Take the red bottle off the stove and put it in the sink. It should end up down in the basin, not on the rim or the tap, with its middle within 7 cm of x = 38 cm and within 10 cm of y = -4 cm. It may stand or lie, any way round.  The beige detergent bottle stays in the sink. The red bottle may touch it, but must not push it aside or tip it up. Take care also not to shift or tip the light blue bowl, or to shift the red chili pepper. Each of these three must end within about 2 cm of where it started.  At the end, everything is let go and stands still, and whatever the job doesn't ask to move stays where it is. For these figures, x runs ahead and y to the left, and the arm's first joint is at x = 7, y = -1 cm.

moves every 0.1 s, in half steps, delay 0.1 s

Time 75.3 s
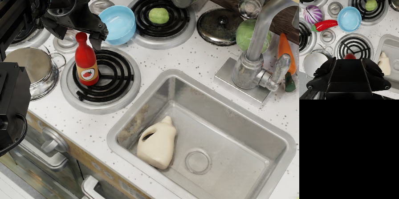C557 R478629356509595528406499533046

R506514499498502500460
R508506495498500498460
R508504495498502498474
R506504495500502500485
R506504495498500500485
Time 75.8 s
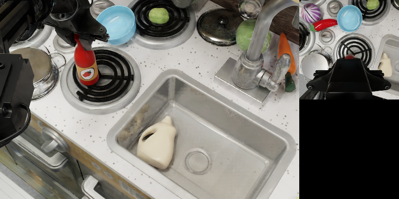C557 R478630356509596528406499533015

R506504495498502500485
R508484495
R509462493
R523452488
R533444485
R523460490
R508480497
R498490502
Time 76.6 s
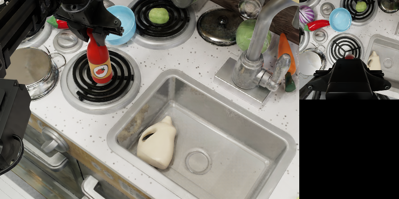C557 R484623353512596527406502533015

R496492502
R496492502
R498494500
R498496500
hold
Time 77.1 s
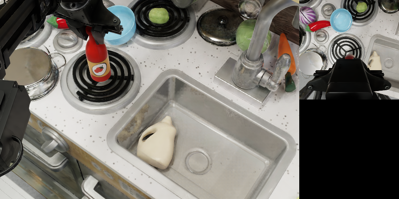C557 R484622353511596527406501534015

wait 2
R525498486
R548498473
R584502454
R603510438500504502490
R616518431502506502490
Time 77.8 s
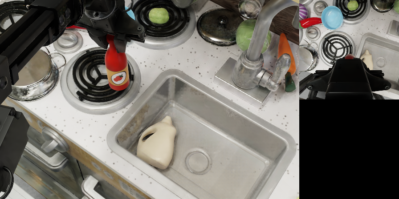C557 R497622345508596526405500530015

R616524435504508502490
R612536435502508502490
R610546435500508502490
R603566438498508502490
R595582441498508504490
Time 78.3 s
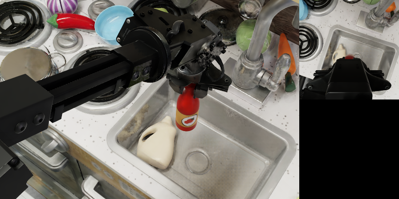C557 R523629330508595529405499530015

R572590451498506504490
R554594461496506502490
R530582475496504504490
R512566483496504504490
R505548489
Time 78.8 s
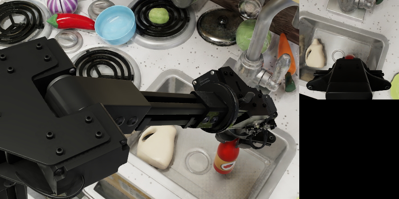C557 R535647323507595529405497532015

R501536492
R499526494
R497520494
R500516496
R500512496
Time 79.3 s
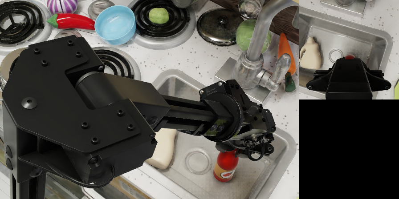C557 R535652323507596529405497532015

R498510496498500500536
R500508496500500500536
R500510496500500500527
R500510496498502500508
R498506496
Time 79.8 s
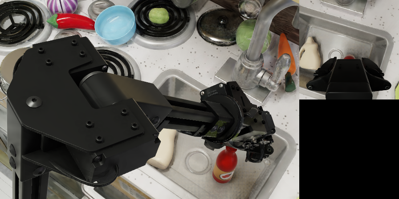C557 R535652323507595529405497532049

R498504498
hold
R499488494
R499472490
R496452484
R496430480
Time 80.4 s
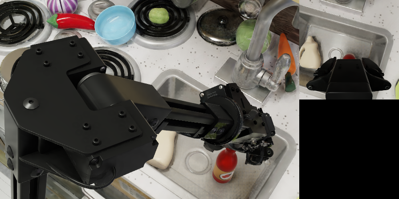C557 R535649321506596529406496533049

R498436482
R500448484
R499470490
R500486496
R500492498
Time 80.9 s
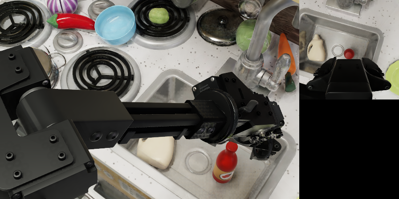C557 R534640319507595529406497533049

R500494498
R500494498
R500494498
R500494500
hold
hold
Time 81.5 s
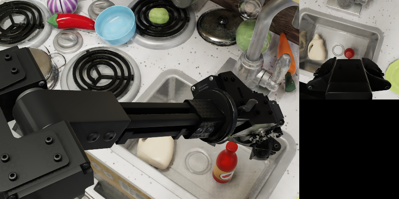C557 R534640318507596529406497533049

hold
hold
hold
hold
hold
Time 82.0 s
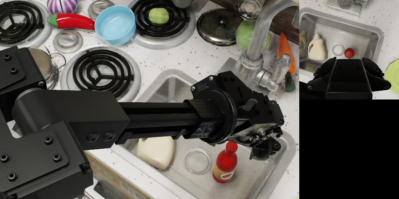C557 R534640318507596529406496533049

hold
hold
hold
hold
hold
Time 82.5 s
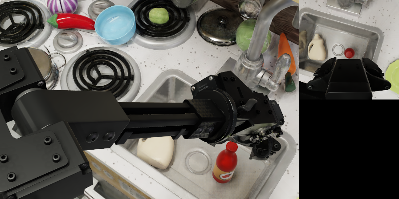C557 R534640318507596529406497533049

hold
hold
hold
hold
hold
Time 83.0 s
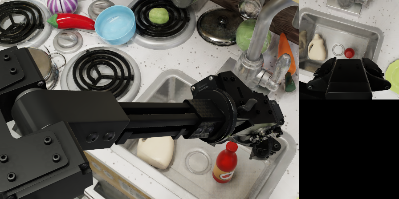C557 R534640318507596529406497533049

done
